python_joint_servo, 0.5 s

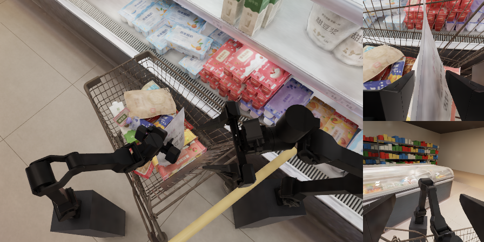R joints 72 63 82 -18 -22 -3, 43 -60 670, -7 100 2, 100 7 5, 85. L joints -64 99 46 15 -21 -15, 247 37 249, 65 -50 -58, -62 -78 -2, 36. Camera -151 3 1206, 44 -3 -90, -6 -100 0
right.servo_j([1.252, 1.095, 1.429, -0.320, -0.390, -0.048])
right.gripper.move(0.085)
left.servo_j([-1.120, 1.734, 0.799, 0.263, -0.372, -0.256])
left.gripper.move(0.036)

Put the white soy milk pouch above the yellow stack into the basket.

right.gripper.move(0.086)
left.servo_j([-1.130, 1.730, 0.765, 0.244, -0.369, -0.266])
left.gripper.move(0.000)
